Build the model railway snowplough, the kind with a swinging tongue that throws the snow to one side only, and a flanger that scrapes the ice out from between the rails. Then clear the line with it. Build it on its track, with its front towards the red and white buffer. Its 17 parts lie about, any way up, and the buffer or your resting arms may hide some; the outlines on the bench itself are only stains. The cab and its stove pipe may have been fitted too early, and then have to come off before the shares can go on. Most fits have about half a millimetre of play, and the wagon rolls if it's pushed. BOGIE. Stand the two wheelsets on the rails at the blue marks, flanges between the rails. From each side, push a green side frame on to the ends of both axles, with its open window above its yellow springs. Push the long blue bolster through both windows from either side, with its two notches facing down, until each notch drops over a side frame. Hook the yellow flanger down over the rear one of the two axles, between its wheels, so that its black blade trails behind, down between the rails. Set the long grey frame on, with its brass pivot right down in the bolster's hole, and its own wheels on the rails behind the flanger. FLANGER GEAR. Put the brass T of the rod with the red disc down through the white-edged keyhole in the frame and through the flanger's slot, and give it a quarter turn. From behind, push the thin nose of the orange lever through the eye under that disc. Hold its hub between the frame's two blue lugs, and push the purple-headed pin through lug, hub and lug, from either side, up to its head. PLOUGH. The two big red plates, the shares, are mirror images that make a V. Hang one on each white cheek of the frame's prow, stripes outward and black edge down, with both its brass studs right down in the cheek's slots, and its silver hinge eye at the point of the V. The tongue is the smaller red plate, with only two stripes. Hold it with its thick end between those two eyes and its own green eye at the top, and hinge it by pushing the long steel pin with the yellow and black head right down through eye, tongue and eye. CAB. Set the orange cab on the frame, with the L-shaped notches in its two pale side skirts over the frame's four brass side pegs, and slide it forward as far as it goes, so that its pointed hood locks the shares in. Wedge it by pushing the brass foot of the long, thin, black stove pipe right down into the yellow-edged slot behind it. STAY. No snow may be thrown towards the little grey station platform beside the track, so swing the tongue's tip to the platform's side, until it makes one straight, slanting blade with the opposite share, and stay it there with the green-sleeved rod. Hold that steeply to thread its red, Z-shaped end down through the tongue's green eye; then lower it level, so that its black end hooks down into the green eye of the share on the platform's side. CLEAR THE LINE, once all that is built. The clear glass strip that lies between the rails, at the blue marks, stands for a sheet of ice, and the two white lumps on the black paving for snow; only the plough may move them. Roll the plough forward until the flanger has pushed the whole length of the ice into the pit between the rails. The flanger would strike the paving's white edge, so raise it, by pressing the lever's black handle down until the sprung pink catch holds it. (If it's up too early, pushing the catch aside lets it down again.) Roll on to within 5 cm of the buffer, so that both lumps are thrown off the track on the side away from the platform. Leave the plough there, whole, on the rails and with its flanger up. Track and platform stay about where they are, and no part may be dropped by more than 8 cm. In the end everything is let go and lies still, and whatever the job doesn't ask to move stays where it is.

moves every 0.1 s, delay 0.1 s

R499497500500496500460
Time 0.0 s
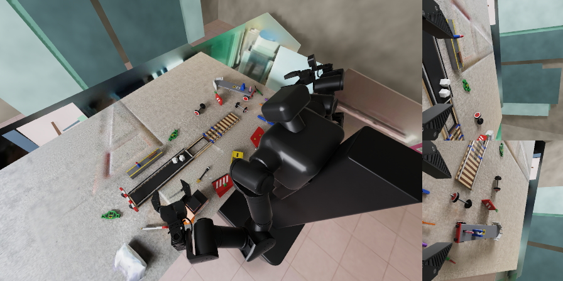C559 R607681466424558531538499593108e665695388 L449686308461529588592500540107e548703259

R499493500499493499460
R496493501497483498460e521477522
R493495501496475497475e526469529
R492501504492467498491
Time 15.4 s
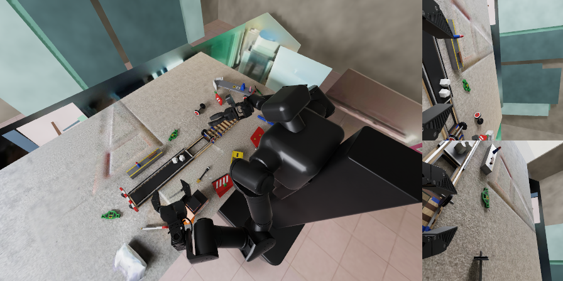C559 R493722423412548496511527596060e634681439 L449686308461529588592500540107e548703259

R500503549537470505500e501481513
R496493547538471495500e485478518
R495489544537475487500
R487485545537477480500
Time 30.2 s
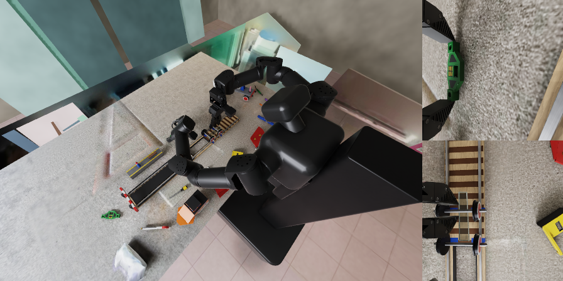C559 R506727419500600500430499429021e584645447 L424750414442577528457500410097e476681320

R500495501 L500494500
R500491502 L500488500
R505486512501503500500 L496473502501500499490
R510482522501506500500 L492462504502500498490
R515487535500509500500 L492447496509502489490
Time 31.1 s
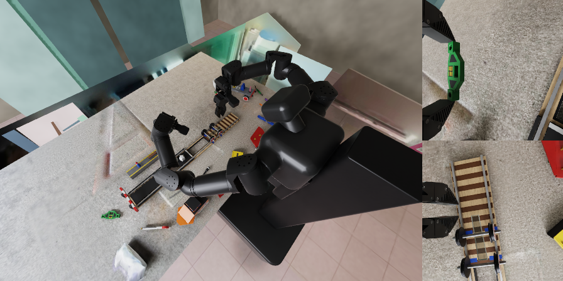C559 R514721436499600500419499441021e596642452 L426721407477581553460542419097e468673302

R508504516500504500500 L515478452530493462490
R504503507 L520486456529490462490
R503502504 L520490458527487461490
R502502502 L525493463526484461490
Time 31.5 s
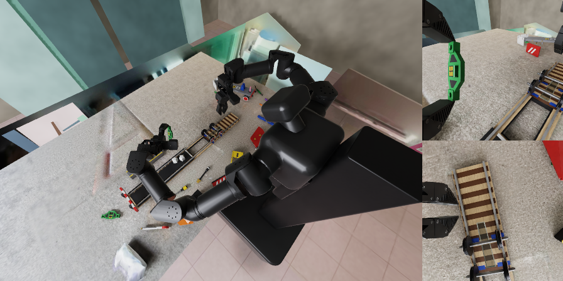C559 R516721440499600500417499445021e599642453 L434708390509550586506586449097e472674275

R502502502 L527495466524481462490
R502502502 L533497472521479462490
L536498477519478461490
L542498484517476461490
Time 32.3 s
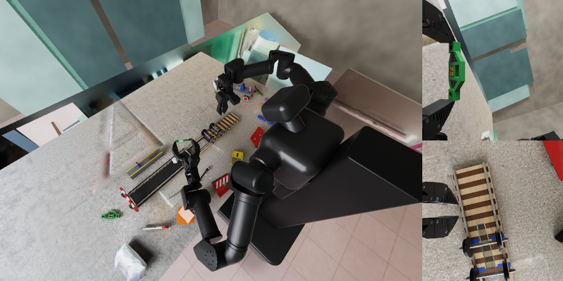C559 R517722441499600500416499445021e599642453 L459701376458504591588526539097e514684241

Re498494500 L567511525495478462490
R499498501 L566515533492484470490
R499498499 L562518539490490478490
L555528539488494485490
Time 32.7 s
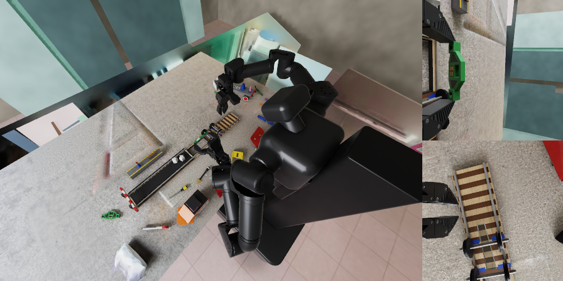C559 R517722441499600500416499445021e599641453 L484711384441539571574492567097e534699252

L551533538487498489490
L545546530487500493490
L540549525489501496490e503509529
L532550514491502498490e492504511
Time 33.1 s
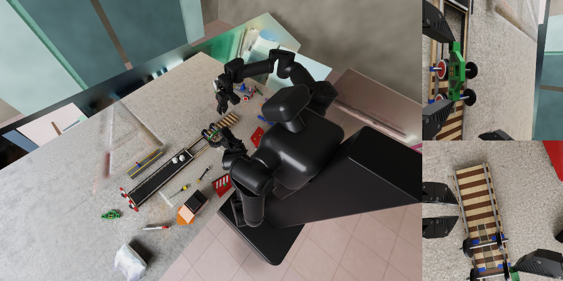C559 R517722441499600500416499445021e599641453 L503727397444559558569495572097e545712276

L521542507495502500490
L512531500496501500490
L509521499
L504509499e490500498
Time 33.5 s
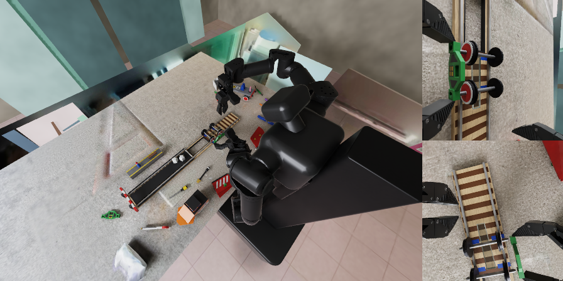C559 R517722441499600500416499445021e599641453 L510742399445564554570500571097e543712278

L503505499e490501498
hold
hold
hold
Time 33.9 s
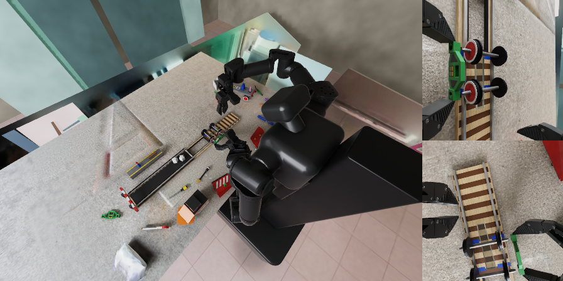C559 R517722441499600500416499445021e599641453 L511744399446564554571500571097e541712278

hold
L499499502
L498499504
L496499504
L495500504e485502505
L495500504e482502505
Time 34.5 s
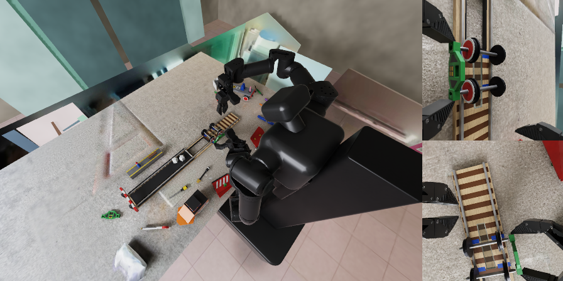C559 R517722441499600500416499445021e599641453 L511743400446564554571500571097e540713279

L493499505
L492500505
L493501504
L495501504e488501505
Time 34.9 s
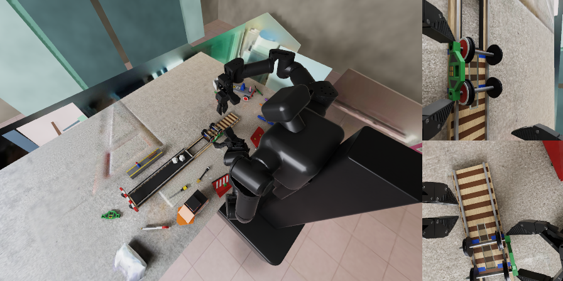C559 R517722441499600500416499445021e599641453 L508743403446564554571500571097e535713281

L496502503e485501504
L496501502
hold
hold
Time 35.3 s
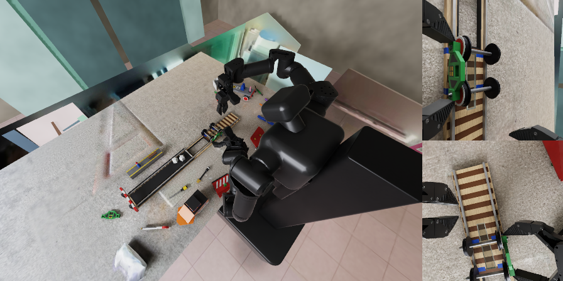C559 R517722441499600500416499445021e599641453 L507743404446564555571499571097e532714282

L499501499
L499501499
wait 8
L499501499499500500514
L499501499499500500512
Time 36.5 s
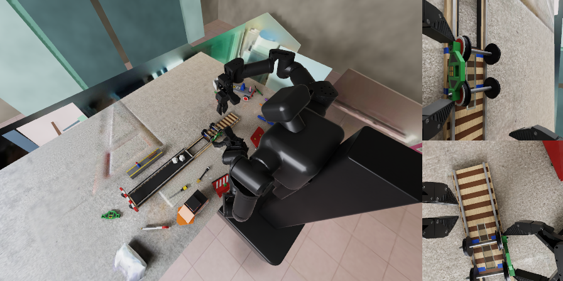C559 R517722441499600500416499445021e599641453 L507743404446564554571500571097e532714282

L499501499500500500510
L501499501501501499506e495500499
L502499501
L501498501
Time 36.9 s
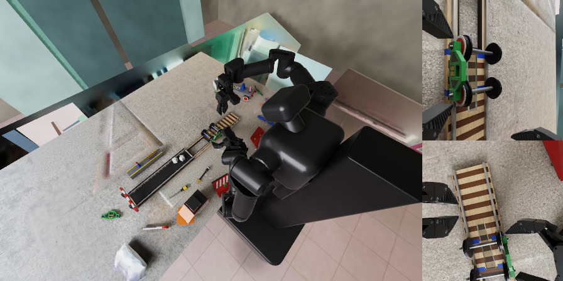C559 R517722441499600500416499445021e599641453 L507744403446565554571500570108e531714282

hold
hold
hold
hold
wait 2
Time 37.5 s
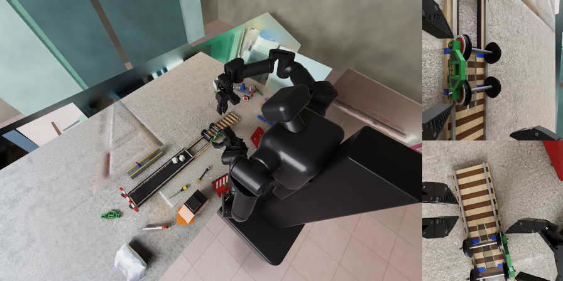C559 R517722441499600500416499445021e599641453 L507743404447565555571499570108e531714282

L503496497
L506492494
L513487487
L518482482
L509477484499500499500
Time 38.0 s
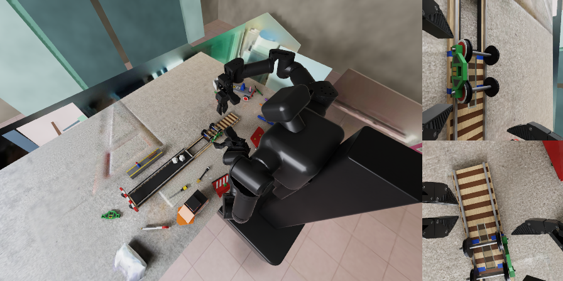C559 R517722441499600500416499445021e599641453 L510738400446564554571500571108e532713280

L496474487500499498500
L469478479501496495500
L451486469500494493500
L437492459499492495500
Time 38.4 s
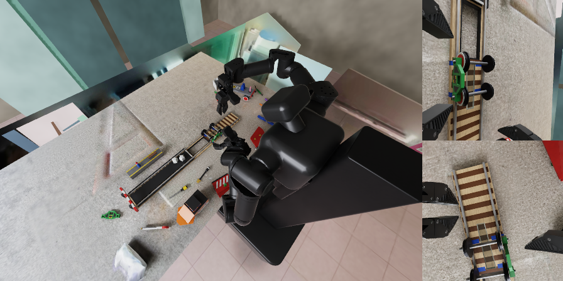C559 R517722441499600500416499445021e599641453 L506730393450568554570495572108e532712276

L437496456499492495500e495491476
L438499454499491496500e496490476
L438499453499490497500
L439498453499491499500
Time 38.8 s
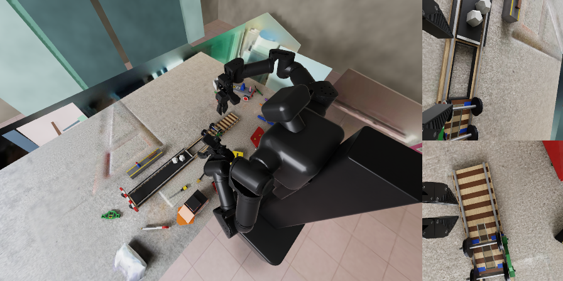C559 R517722441499600500416499445021e599641453 L482728376451572548561489578108e529708267

L439498453499490500500
L440496452499489501500e494488481
L441494453499490503500
L442492453499489504500
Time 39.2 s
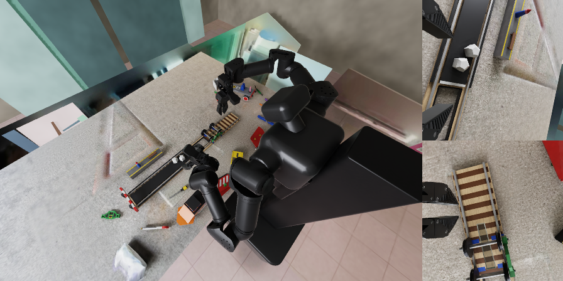C559 R517722441499600500416499445021e599641453 L458726358445572541550489586108e524703258

L443492452499489505500
L444490453500488506500
L444489452499488506500
L445489453500488505500
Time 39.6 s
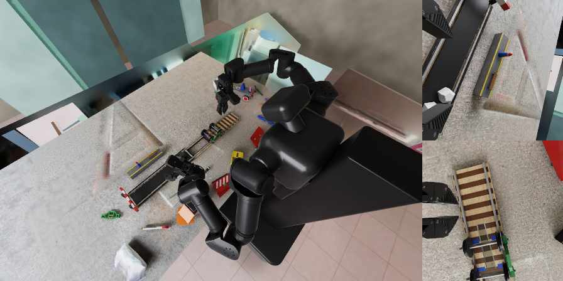C559 R517722441499600500416499445021e599641453 L435722340434568532537493593108e523699252

L445489452500488505500
L446492452500488504500
L445493452500488502500e484498503
L447498451500489499500e478496504
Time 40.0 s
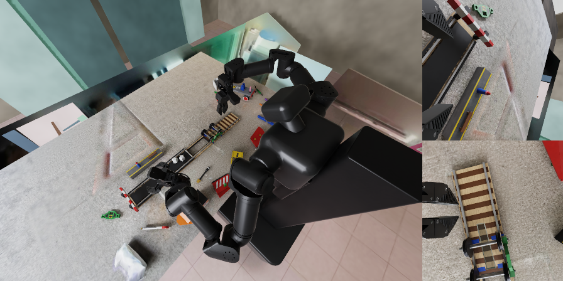C559 R517722441499600500416499445021e599641453 L412718321425564520521495598108e518696251

L447502450499490498500
L450509448498490495500
L453515448498491493500
L458521449498492492500
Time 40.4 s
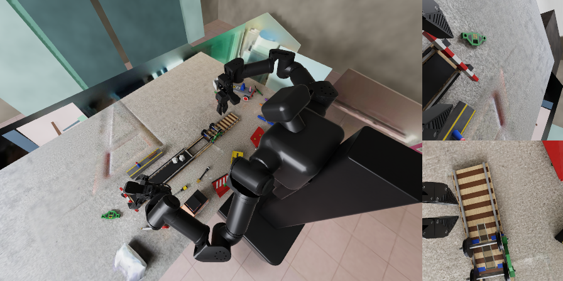C559 R517722441499600500416499445021e599641453 L391720301426567508507496600108e507692251

L463527449497493490500
L476529459498495492500
L486528466498496494500
L497524479499498496500
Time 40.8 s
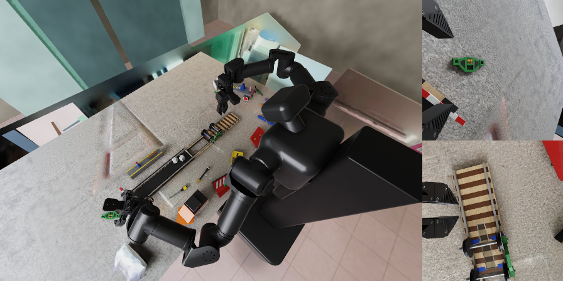C559 R517722441499600500416499445021e599641453 L378730282434575499498499600108e497685251

L499515488
L502509494
L503506497
L501502499
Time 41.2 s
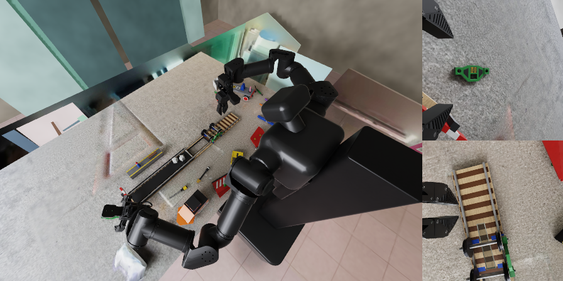C559 R517722441499600500416499445021e599641453 L377735278435576498497500600108e497684250

hold
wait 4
L498505499500500499460
L494508499500500499460
L487513501500500500460
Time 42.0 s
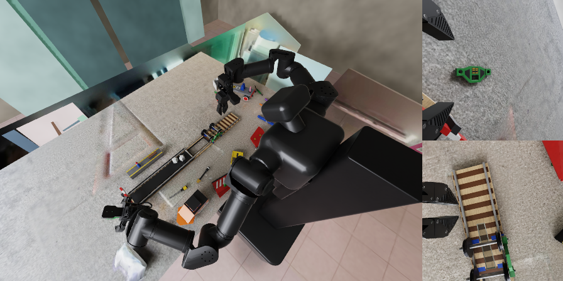C559 R517722441499600500416499445021e599641453 L377737277436577498497500600095e496684250

L483518502500500500460
L486518502500500499472
L489514501500500500483
L490510501500500500493
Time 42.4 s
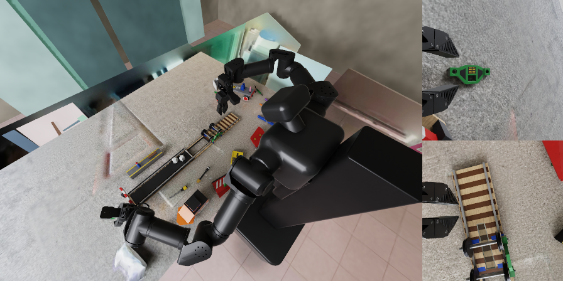C559 R517722441499600500416499445021e599641453 L371743277436577498497500600048e492683253

L493509501
L495502501
L498500501
L498498501
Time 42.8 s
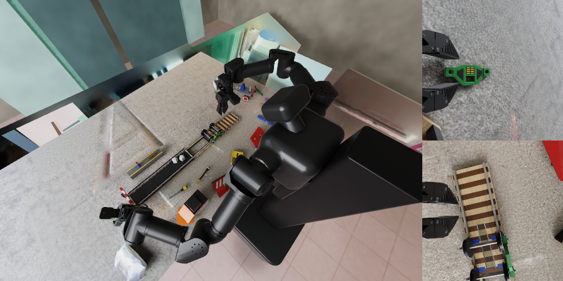C559 R517722441499600500416499445021e599641453 L369746277437577498497500600044e490683255

L498498501
L499498502
L499498502
hold
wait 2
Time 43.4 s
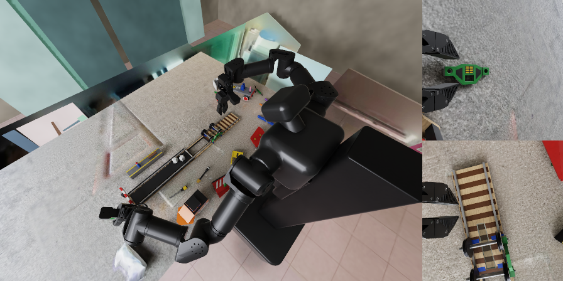C559 R517722441499600500416499445021e599641453 L369746278437577498497500600044e490682255

L500500500500500500460
L499501500500500500460
L499500500500500500467
L500501500500500500484
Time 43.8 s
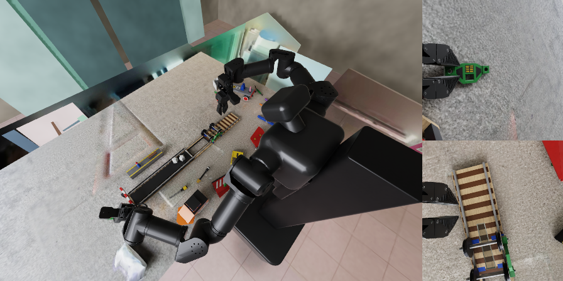C559 R517722441499600500416499445021e599641453 L368746278436577498497500600017e489682255

L501501500500500500483
L501501500500500500483
R497496502500500500511 L501495499
R495491505501500501511 L500489499
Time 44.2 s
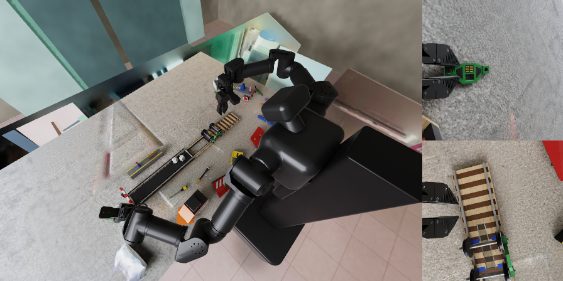C559 R516721441499600500416499445022e599640453 L368746278436577498497500600018e489682255

R486480512502501504508 L501475500
R479471517503502507500 L502464502500501501490
R465464519510502521500 L512452511503506504490
R455462518517501534500 L523448519504511505490
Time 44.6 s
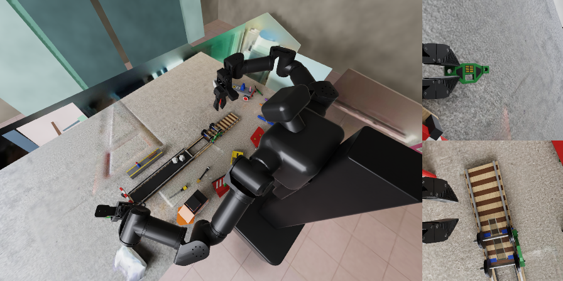C559 R509713446489599505416493446031e600638453 L370734280436577501499498600018e491681252

R467463504520493538500 L536458527505516506490
R478466491523485539500e555521504 L544466536508520507490
R491470480523476534500e557523499 L552481539508522504490
R500473473522470529500 L552486541508523502490
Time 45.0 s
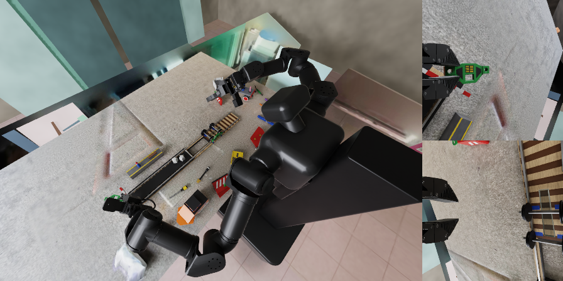C559 R493696448435571527438470428031e619640455 L385718294433570526525489596018e502682244

R506472475522466523500 L553494543508523500490
R512476476523463518500 L552498543508522498490e520501492
R514475481523461513500 L552500545509522496490e513500495
R517477482522459508500 L551501546509522495490
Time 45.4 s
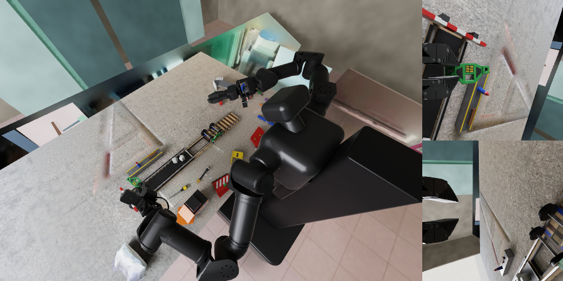C559 R495683434407537498497487401031e636642453 L408715313448565556556476580018e512682239

R516477489522459503500 L551504546509522494490
R516480491523458500500 L552504548509522492490
R515483493523458497500e471496507 L552504548509521491490
R516489493523459493500e459496508 L552503548509521490490
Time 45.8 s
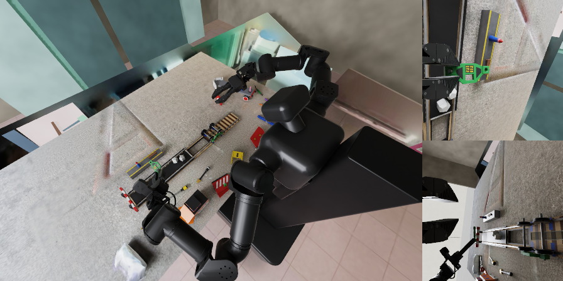C559 R503676426424544452560518422031e636637453 L429716333476559577574459553018e511680238

R517498492521461489500 L552502548509521489490
R518506491521462487500 L550500549510521489490e476503514
R516516487517473489500 L551499549510521487490e473505519
R515524483512483492500 L550496549509521487490
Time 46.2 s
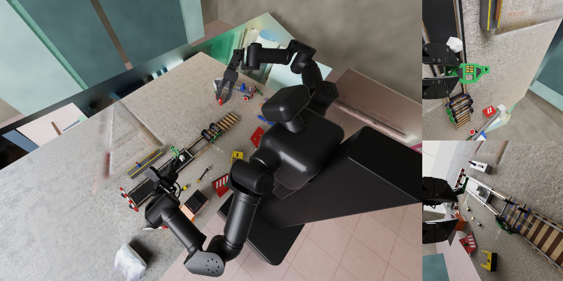C559 R512677421467571437594521474031e618634456 L451716353512548587578441522018e503680242

R514521485506490495500 L549494549509520486490
R508513489502496498500 L550493548509520485490
R504507496 L551491548508521485490
R502504500 L550488548508521485490
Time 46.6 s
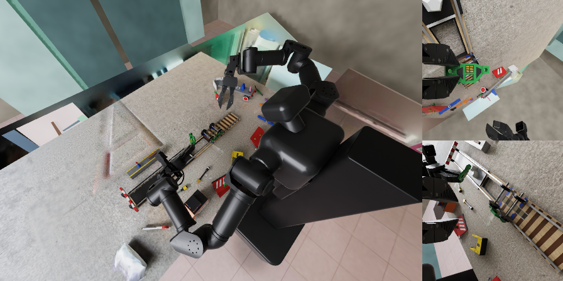C559 R517684416480577440598517488031e614634456 L473713373546530584565424491018e490682255

R500502502 L550484548507520484490
R500502501 L550483548506520483490
L548480546506520483490e493522571
L546481544505519483490e497517572
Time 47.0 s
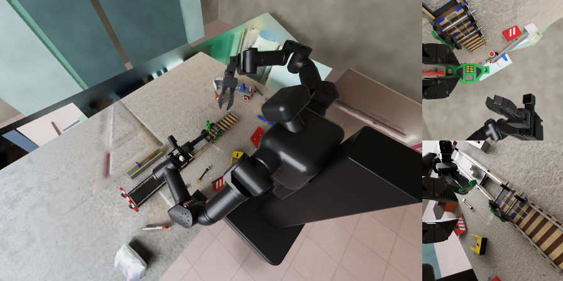C559 R517684416480578440598517488031e614634456 L494707391573507567538413468018e483690278

L538483537504516486490
Re500493500 L531488530502513489490
Re500492500 L520494520500508492490
R500498502 L513499512500505495490
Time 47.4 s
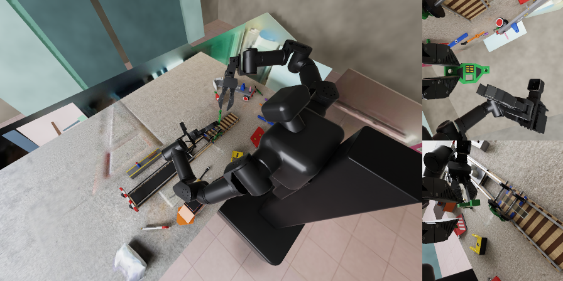C559 R517685416480578440598516488031e614633456 L509702405586489550513410458018e483694301

L505501505
L502500502
hold
hold
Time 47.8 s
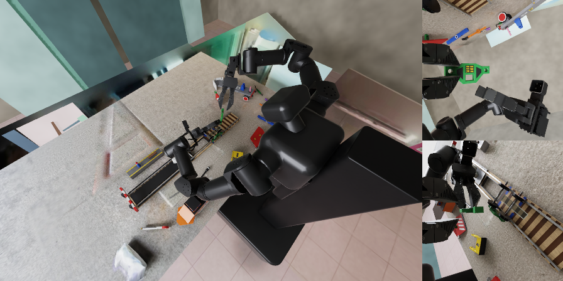C559 R517685416480578440598516488031e614632456 L511702407587486548509410458018e484695305

hold
hold
hold
R499504497500500500494
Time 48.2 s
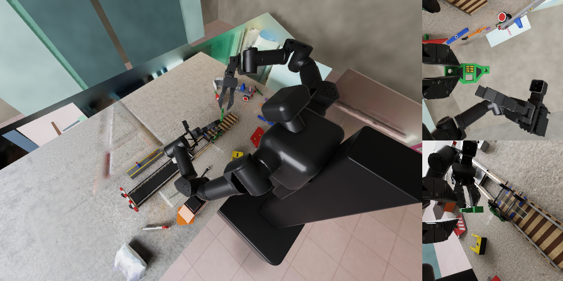C559 R517685416480578440598516488031e614632455 L511702407587486548509410458018e484695305

R498507494500500500494
R497514489500499501495
R496520485
R498520485
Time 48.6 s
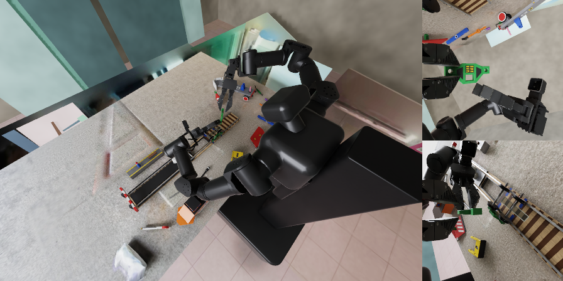C559 R515688414478577441598518488026e614633456 L511702407587486548509410458018e484695305

R499516488
R499512491
R499510491
R500507494
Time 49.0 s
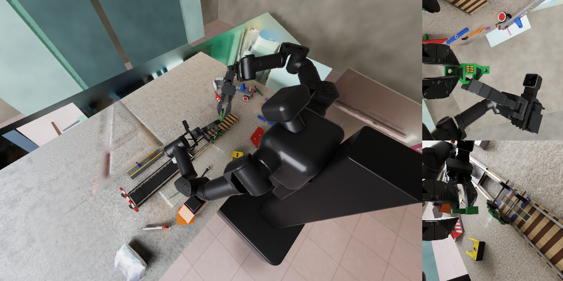C559 R514693410478577440598518488026e612635455 L511702407587486548509410458018e484695305

R501504497
R500502499
R500502498
R500502498
hold
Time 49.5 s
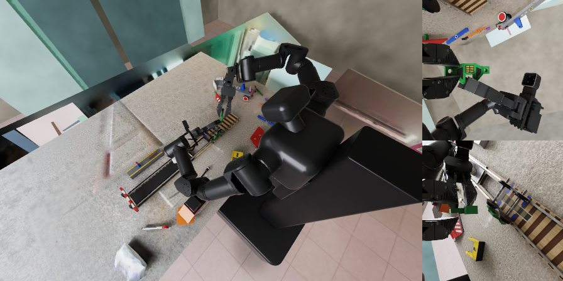C559 R514694409479577440598518488026e611635455 L511702407587486548509410458018e484695305

hold
R500500500501499500474
R500501499501499500474
R501500499500500500484
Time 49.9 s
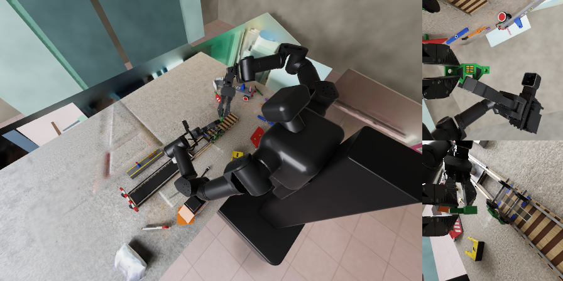C559 R514695409479578441598518489012e611635455 L511702407587486548509410458018e484695305

R500499500500500500493
R500499500500500500493
R500499500500500500492
L499499500500500500514
L499500500500500500514
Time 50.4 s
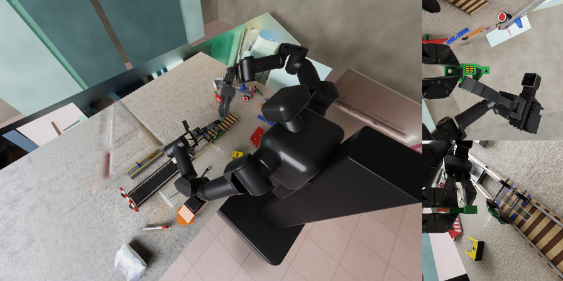C559 R514695409479578441598518489008e611635455 L511702407587486548509410458018e484694305

L496500498500500500511
L494502496500500500505
L485504492
L479505488
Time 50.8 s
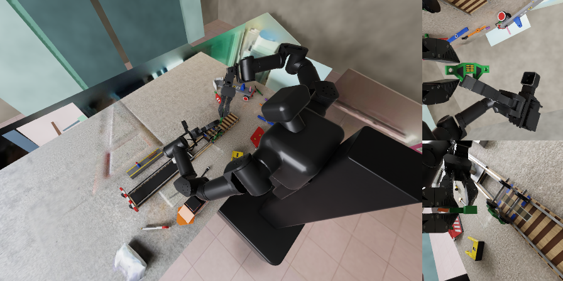C559 R514695409479578441598518489008e611635455 L509701406587485547508410457030e483694305

R500494500 L475506488
R500488501 L476506488
R494491512492507504493 L483504491
R488497523484514506492 L489503494
